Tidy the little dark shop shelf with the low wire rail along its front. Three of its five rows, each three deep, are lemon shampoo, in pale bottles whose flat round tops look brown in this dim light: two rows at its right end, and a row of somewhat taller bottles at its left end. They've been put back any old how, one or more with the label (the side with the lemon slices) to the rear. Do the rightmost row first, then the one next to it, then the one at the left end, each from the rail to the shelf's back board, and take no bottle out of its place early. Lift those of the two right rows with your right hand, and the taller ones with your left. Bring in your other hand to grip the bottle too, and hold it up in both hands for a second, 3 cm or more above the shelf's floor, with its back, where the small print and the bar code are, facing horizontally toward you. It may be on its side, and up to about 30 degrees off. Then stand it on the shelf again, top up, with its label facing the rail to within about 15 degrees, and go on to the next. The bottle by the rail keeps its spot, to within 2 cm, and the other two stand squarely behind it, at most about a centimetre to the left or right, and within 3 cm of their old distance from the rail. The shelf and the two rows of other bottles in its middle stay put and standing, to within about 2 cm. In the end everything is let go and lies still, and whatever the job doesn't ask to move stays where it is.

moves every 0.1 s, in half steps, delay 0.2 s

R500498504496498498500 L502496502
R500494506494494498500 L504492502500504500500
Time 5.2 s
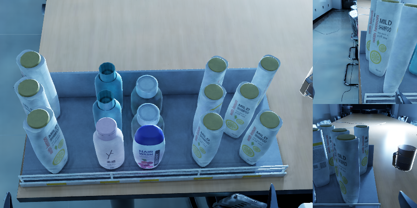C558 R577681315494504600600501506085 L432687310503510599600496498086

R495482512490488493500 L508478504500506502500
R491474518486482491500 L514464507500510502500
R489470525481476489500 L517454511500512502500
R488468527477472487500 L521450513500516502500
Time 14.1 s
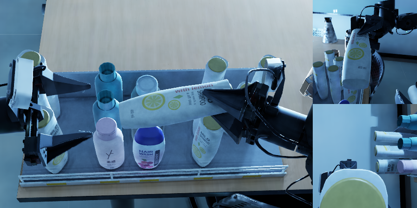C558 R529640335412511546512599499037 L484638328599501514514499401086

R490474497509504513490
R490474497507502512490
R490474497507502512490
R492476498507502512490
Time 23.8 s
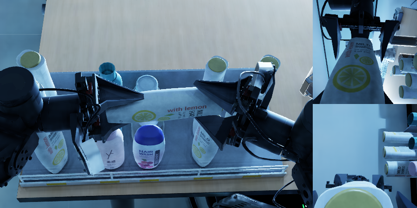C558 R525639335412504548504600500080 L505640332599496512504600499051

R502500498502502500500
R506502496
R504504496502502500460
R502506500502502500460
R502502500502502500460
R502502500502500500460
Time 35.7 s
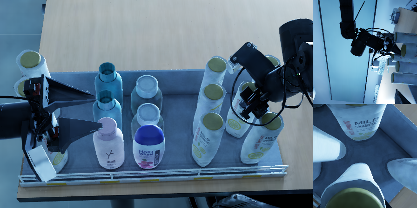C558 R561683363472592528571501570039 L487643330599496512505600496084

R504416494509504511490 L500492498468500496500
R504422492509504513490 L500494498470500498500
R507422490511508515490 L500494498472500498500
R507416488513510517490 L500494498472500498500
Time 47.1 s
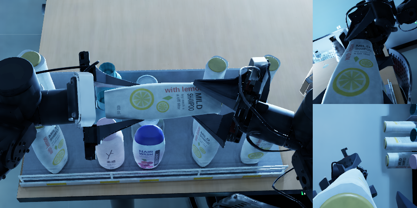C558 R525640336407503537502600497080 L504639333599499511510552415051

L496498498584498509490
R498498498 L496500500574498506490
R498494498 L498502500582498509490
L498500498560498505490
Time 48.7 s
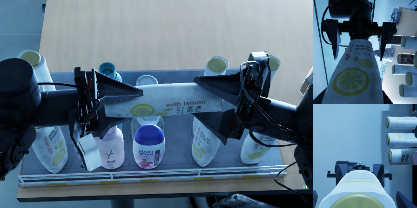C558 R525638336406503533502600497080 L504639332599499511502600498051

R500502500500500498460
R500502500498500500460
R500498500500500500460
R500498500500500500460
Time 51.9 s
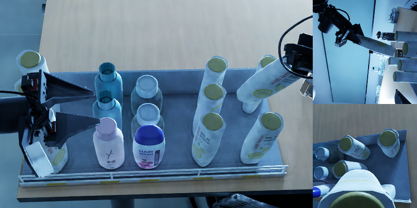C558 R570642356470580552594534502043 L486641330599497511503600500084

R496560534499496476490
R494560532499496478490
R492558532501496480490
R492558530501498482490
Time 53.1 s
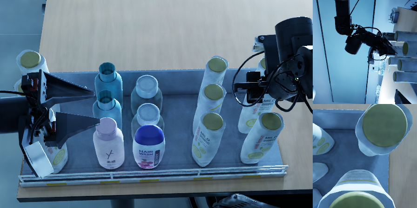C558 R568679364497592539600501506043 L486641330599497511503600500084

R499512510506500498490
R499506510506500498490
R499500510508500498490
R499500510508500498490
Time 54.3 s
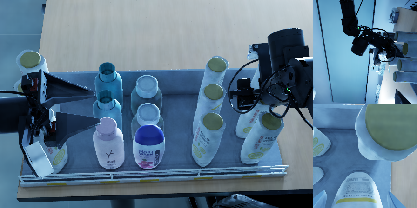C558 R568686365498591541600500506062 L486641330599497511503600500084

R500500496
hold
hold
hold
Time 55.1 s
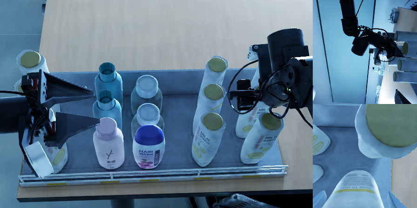C558 R568686365498592540600499506062 L486641330599497511503600500084

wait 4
R500492500
R500486500
R500472502502504500500
R502462502502506500500
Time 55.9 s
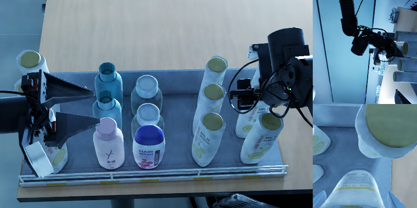C558 R568685365498592540600500506062 L486641330599497511503600500084

R504446506506514498500
R507438510510522497500
R509444517514530497500
R513456521516536497500
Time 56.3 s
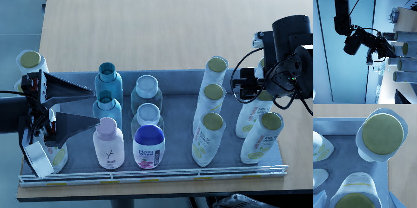C558 R568675366500590544600500502062 L486641330599497511503600500084

R516478529516538497500
R518492533514534497500
R516496533514528497500
R512498529512520497500
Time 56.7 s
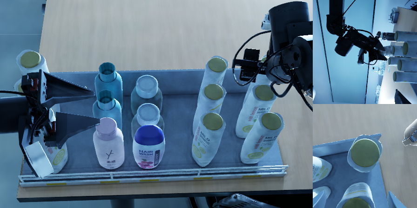C558 R570668371511585551598499482062 L486641330599497511503600500084

R511498525512516497500
R509502523510514499500
R509504523508514498500
R507506516506510498500
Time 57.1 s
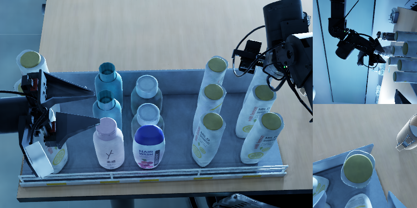C558 R571667375518581555596499471062 L486641330599497511503600500084

R507506516506510496500
R507502518508510496500
R507504512504508498500
R506502508
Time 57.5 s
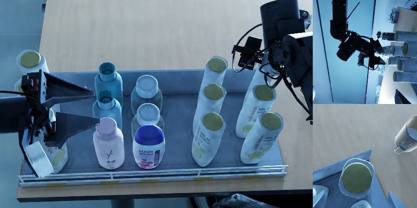C558 R572668378521580557594499466062 L486641330599497511503600500084

R504500504
R504500502
R504502502
R504502502
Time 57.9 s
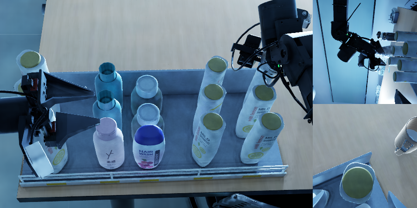C558 R572669379522579557593500464062 L486641330599497511503600500084

hold
hold
hold
hold
hold
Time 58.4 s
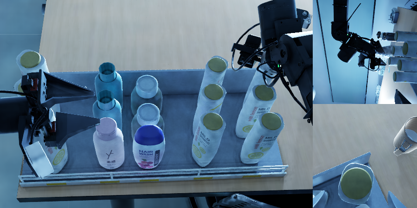C558 R573669379523579557593499463062 L486641330599497511503600500084

R502504508
R503510514
R503526520502500500500
R505540522
R503546518
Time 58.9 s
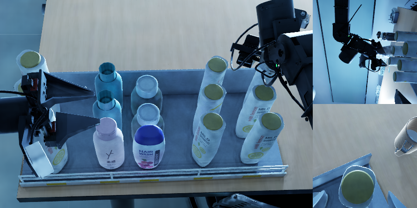C558 R573671380523579557593499463062 L486641330599497511503600500084

R501544512
R500530506
R500520504
R500506502502498500460
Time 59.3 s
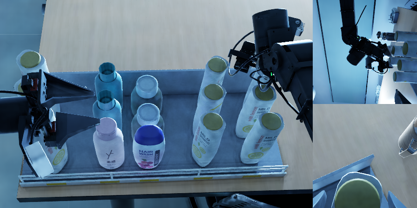C558 R573679383524579557593499462062 L486641330599497511503600500084

R500498500502498500460
R500494500502498500460
R498494500502498500463
R498494498502498500463
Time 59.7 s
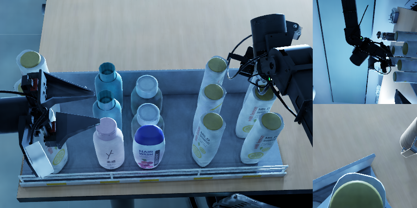C558 R574682383524579557593499462038 L486641330599497511503600500084

R498494498502498500463
R500486502 L500500500494500500500
R500476504504500500490 L500500498490500499500
R500452504508500500490 L500500498480500499500
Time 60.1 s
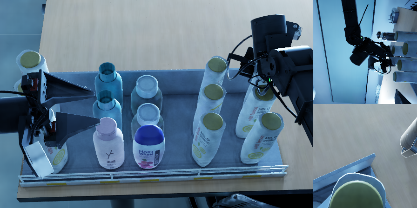C558 R573682383524578558593499463038 L486641330599497511503600500084

R502430508512500503490 L500498498472500498500
R502412504514500503490 L500496496464500498500
R504406498514500505490 L500494496460500496500
R504434496510500503490 L500494498472500496500
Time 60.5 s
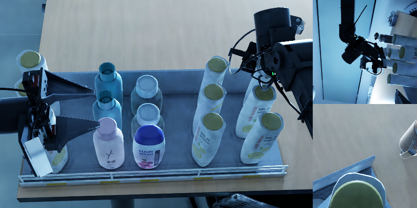C558 R573675383522578559593501464038 L486642330599498511503599487084

R504432492512498505465 L502494498474500497500
R503420490514496507465 L502494496472500498500
R502418492514496507465 L500494496472500498500
R503410490518496509490 L500494496472500498500
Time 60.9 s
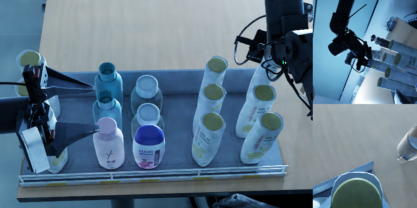C558 R573665382519577561594504465036 L486641330599498511505595468084

R499412486517494511490 L502496496470500496500
R497412484519494513490 L502494496470500496500
R493406482521492515490 L500494496472500496500
R489406477523490519490 L500496496472500496500
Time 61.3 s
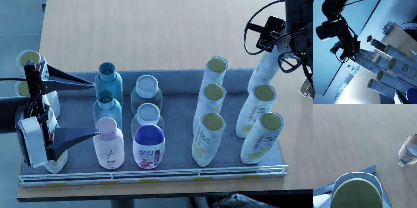C558 R574652379513574566594512468036 L486641330599499512507588452084

R488410473521488521490 L500496496470500496500
R478416467518484529490 L502494496466500496500
R468422460516482535490 L502494496462500496500
R472444470512486529490 L500496498472500498500
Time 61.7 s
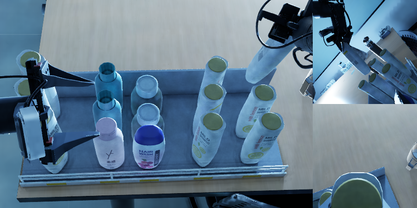C558 R572639375501568573594525475036 L486640329599499512508578438084

R462454472508486531490 L500494496470500498500
R454460469504484536490 L500494496464500496500
R442464463500480542490 L500494496458500496500
R436464458499478546490 L502492496456500495500
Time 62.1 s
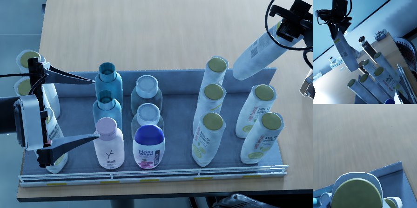C558 R568631368484565574590541483036 L486640329599500512510564423084

R434470460501478546490 L502492494456500495500
R436474462501480548490 L500492494456500495500
R436472464505480548490 L500494496456500495500
R436472464505480550490 L500494496456498495500
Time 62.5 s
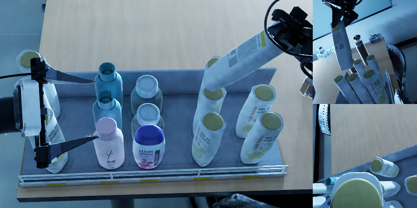C558 R560629361464563569580559488036 L486639329599500513511544411084

R434476462507480550490 L502492496456498495500
R434478462507480550490 L502492494456500493500
R436482460509482551490 L500492494456500493500
R436484458509482551490 L500492494456500493500
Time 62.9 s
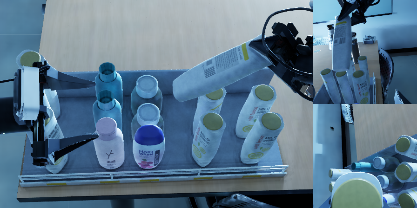C558 R550631353442551564561579491036 L486639329599501513513515402084

R438486456509482551490 L500494496462500496500
R440486457509482551490 L502496496466500496500
R444484459509484549490 L500496496476500497500
R452480463510486543490 L500494496484500499500
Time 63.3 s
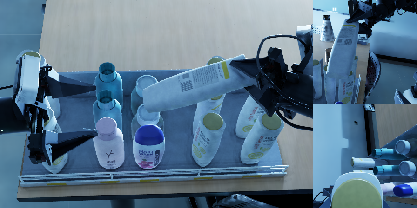C558 R541635345428534560538592494036 L486638328599501513513489402084

R462476470510488537490 L500494496490500499500
R469476474510490531490 L500496498
R473478478511490525490 L500494498
R479478481511492519490 L502494498
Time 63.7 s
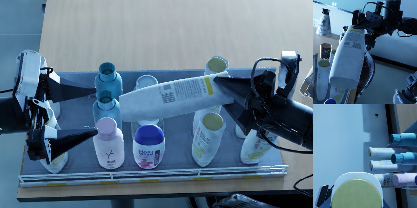C558 R534638340420517557517598495036 L486638328599501513513479403084

R483478483509492517490 L502496498
R485476485509494515490 L500496498
R485478487509494515490 L500496498
R487480485509494513490
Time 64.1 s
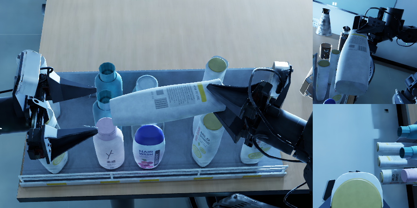C558 R531639337417509556508600496036 L486638328599501514514478403084

R489480487507496512490
R492478492507496510490
R494474496508498506490
R496474496510498505490
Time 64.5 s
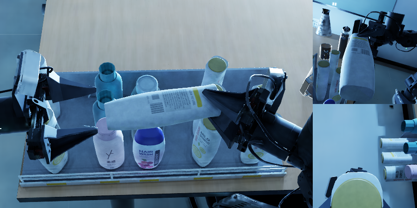C558 R529640336416505554502600495036 L486638328599501514513478403084

R498476496508498504490
R498476496508498504490
R498476496508498504490
R498480498508498502490
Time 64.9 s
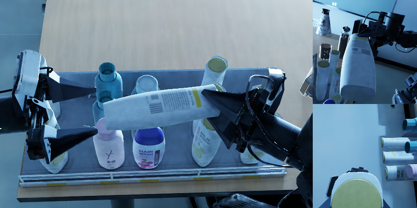C558 R529640336416504554501600496036 L486637328599501514513478403084

R498486498
R498492498
R500496500
hold
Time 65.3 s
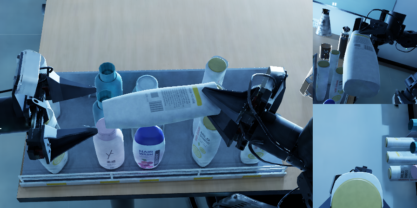C558 R529638335416501554500600499036 L486637328599501514513478403084

hold
L508502498506498500500
L516502497512496501500
L538502498524490501500
L556504501534488502500
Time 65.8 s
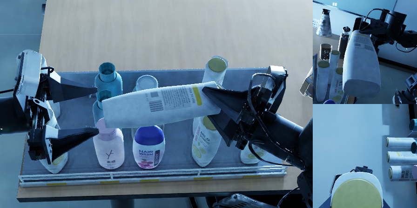C558 R529637335415501553500600499036 L487637327599501514514480403084

L564502508528490502500
L561500514518492501500
L537502512508494500500
L523500511504496500500
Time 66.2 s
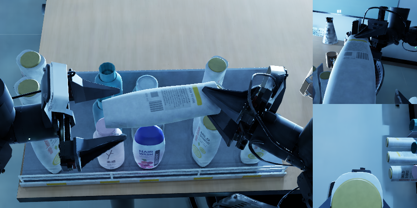C558 R529637335415500553500600499036 L498638327598500518518495402084

L522500509
L516502507502498498460
L506502504502498498460
L500500504502500500460
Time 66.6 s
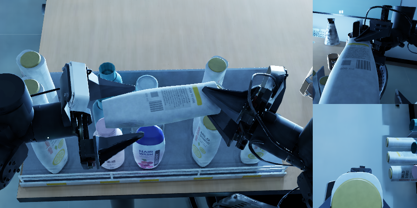C558 R529637335415500553500600499036 L503638328598500520520496402078

L500502502500500500460
L502504500500502500460
L500504500500502500460
L500504500500502500460
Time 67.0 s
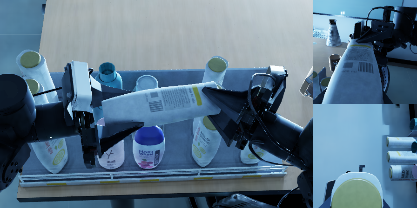C558 R529637335415500553500600499036 L504638329598499521521497402051

R500510500500500500540
R500518500500500500540
R498524500498498500540 L500502498522500505490
R496534502494496498520 L500492498548500509490
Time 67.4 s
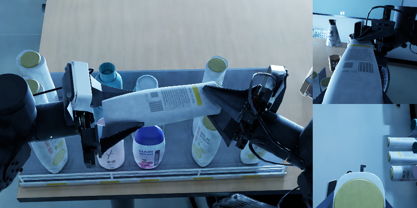C558 R529636335415499553499600501050 L504638329598500521521497402051

R494536502490492497505 L500484498589498515490
R492536502490488495500 L500482498615498519490
R490534501490482495500 L498482498631498522490
R488530503490480493500 L498480498635498522490
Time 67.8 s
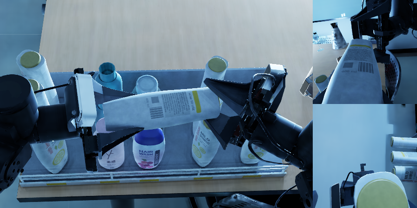C558 R528636335414496551498600504080 L504641329598502520519527406051

R488526501492480494500 L500478498637498522490
R488526499492482494500 L500476496637498522490
R492524498490486495500 L498478496615496519490
R494520500490490495500 L498478498593496513490
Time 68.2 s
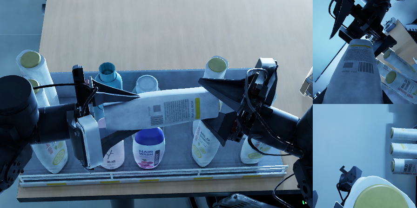C558 R526637335409497542499600504080 L504641329598502520511582443051

R498520500490496495460 L498478498556498505490
R498524500488498497460 L498480500530498502490
R498522498490498497460 L498484500512498499490
R500518498494498498460 L498494504
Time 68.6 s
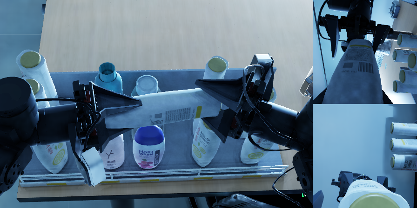C558 R525637335407499537500600503068 L504640329598500520501600494051

R500516498494498498460 L500498504
R498516498494498498460 L500498504
R498516498496498498460 L500498504
R500510498
